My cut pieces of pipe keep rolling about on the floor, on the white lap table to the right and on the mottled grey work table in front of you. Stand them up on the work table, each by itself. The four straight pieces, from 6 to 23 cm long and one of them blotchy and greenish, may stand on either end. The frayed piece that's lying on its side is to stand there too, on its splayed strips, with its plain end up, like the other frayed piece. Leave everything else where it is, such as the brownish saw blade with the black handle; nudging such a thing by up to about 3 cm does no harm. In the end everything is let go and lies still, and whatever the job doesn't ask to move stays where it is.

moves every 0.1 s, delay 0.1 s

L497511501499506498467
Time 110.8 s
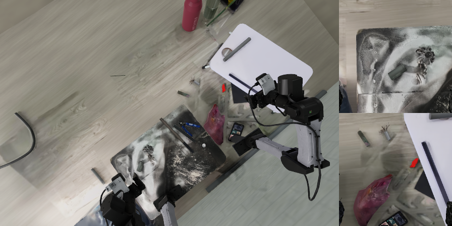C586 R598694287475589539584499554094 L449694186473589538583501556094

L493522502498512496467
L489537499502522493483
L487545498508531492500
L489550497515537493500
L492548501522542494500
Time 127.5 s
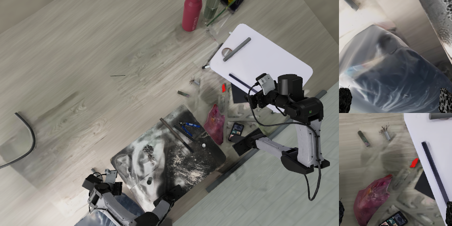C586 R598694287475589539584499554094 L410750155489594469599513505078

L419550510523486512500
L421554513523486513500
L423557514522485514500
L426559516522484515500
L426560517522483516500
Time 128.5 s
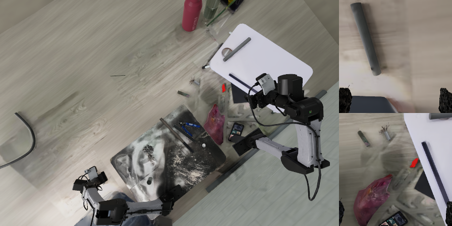C586 R598694287475589539584499554094 L371807155481598504584514552078

L446549483526486517500
L455535493520491516500
L459524502516496514500
L467507509511499513500
L471496511509500511500
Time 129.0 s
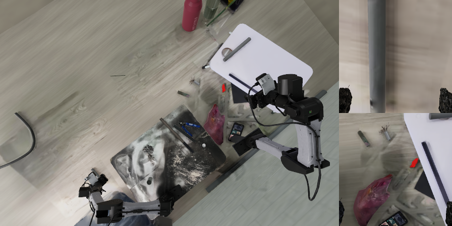C586 R598694287475589539584499554094 L362827147472595517574510566078

L478491509507501509500
L480492508506501508500
L481493507505501508500
L482493507505501508500
L482494507505501508500
L482494506505501508500
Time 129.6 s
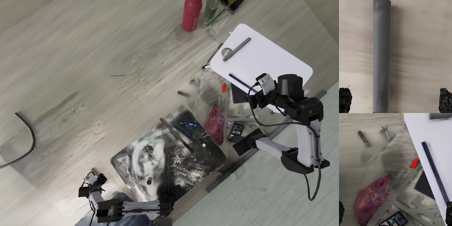C586 R598694287475589539584499554094 L360826148470594518574511567078

L483494506505501507500
L484494506505501507500
L484494507505501507500
L484494507505501507500
L484494506505501507500
L484494506505501507500
L484494506505501507500
L484494507505501507500
L484494506505501507500
L486495506504501506500
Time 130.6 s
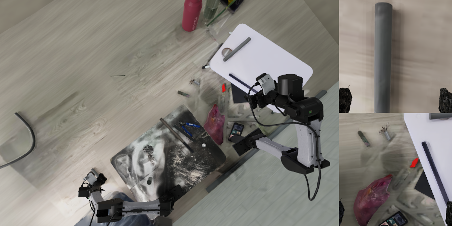C586 R598694287475589539584499554094 L359826148469593519574511567078

L487496505504501505500
L487496505504501505500
L488496504503501505500
L491498504503501504500
L491499504503501504500
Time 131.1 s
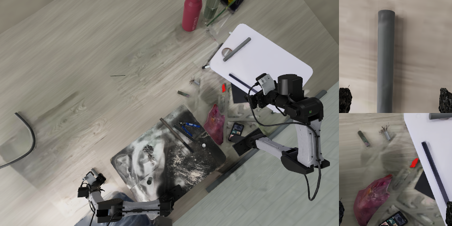C586 R598694287475589539584499554094 L358825149468592520574511567078

L491498504503501504500
L491499504503501504500
L490501504503501504477
L489504503503501504477
L488506502503501505488
L488507502503501504500
L488507501503501504500
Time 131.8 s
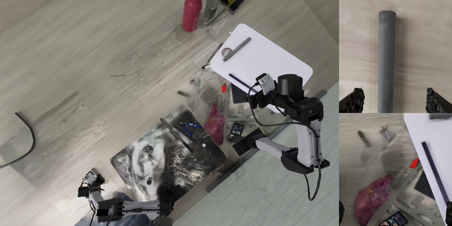C586 R598694287475589539584499554094 L358827149467592520574511567056

L486505501504501505500
L488505500504502504500
L490504499503502504500
L490505499503501504500
L491506498503501503500
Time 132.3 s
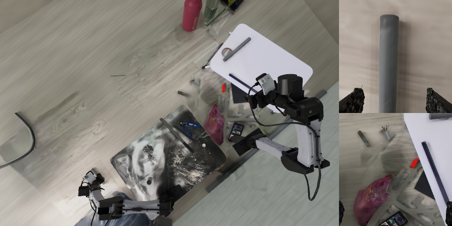C586 R598694287475589539584499554094 L356830149466592521574512567056

L490507499503501504500
L490508498503502504500
L491508498503502503500
L489507498503502504500
L491507499502502503500
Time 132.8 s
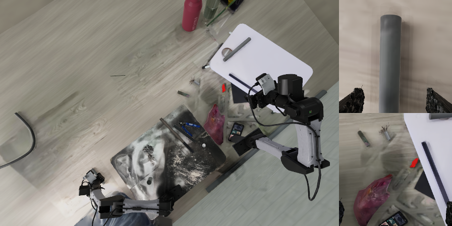C586 R598694287475589539584499554094 L353833149464591522574513567056

L494506499502502502500
L494506499502502502500
L496508499502502502500
L495509499502502502500
L496510500502502501500
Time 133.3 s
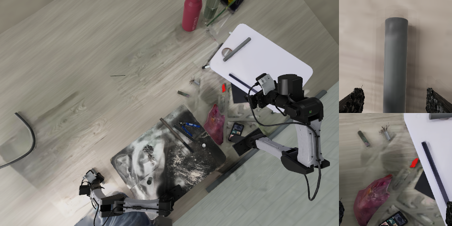C586 R598694287475589539584499554094 L352836149463590522573513567056

L495510500502502501500
L496509500
L497509500
L498507500
L501508500
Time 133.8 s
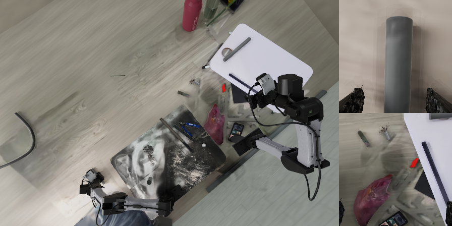C586 R598694287475589539584499554094 L350839149462590522573514567056

L506510500502502499500
L500500500500500500500
hold
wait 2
L500500499500500500460
L500501499500500500460
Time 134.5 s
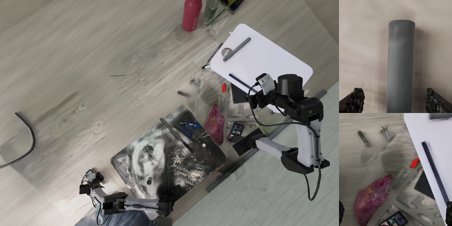C586 R598694287475589539584499554094 L350839149463590523573514567037

L500500500500500500464
L499500500500500500480
L499500500500500500481
L499500500500500500481
L501485500
L503470501500499499490
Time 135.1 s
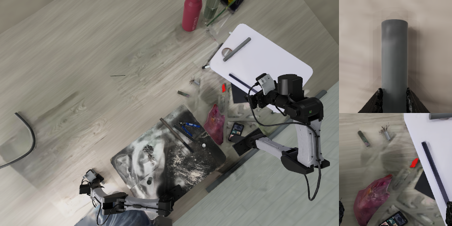C586 R598694287475589539584499554094 L350839149463590523573514567021

L512451515503490492490
L511430528504482488490
L509417534507474486490
L510411536508471484490
L521415522511468481490
